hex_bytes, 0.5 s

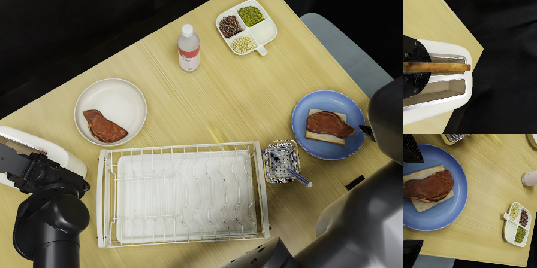R 433 915 349, -52 77 38, 59 0 81, 105. L -439 873 192, -69 67 27, 36 0 93, 11. Camera 1056, 0 95 30, 100 0 0

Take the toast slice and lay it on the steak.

8B07C381F84B7E58870118C2802758800800800EB3
